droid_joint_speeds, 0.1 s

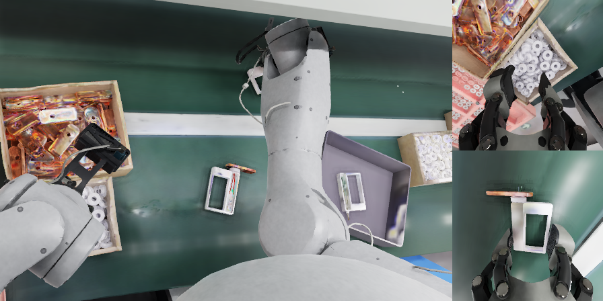R joints -48 -109 117 -62 -103 54 50, 523 -281 12, 24 -31 -92, -92 -38 -11, 58. L joints 72 -34 -41 -137 49 23 -75, 241 154 112, 22 -18 -96, -64 -77 0, 35. Camera 143 207 840, 23 -39 -89, -10 -92 38

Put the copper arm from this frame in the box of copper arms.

[-0.03, -0.03, -0.09, -0.19, -0.22, 0.02, 0.28, 0.85, 0.00, 0.00, 0.00, 0.00, 0.00, 0.00, 0.00, 0.62]
